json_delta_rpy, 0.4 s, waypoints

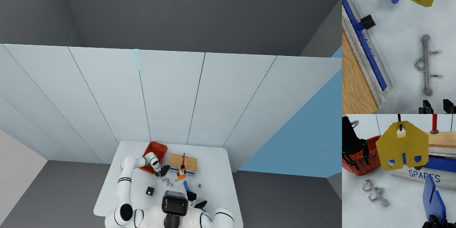R 234 -139 67, 76 41 -51, 38 -91 -17, 5. L 364 110 82, 4 -11 -99, -83 54 -10, 28. Camera -67 14 1340, 68 2 -73, 5 -100 2

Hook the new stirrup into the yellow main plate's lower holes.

{"right": {"position": {"x": 13.6, "y": 27.8, "z": -1.0}, "rotation": {"roll": -8.9, "pitch": -2.5, "yaw": 3.1}, "grip": 0.00}, "left": {"position": {"x": -5.0, "y": -3.1, "z": -4.5}, "rotation": {"roll": 1.0, "pitch": 1.3, "yaw": -1.1}, "grip": 0.47}}
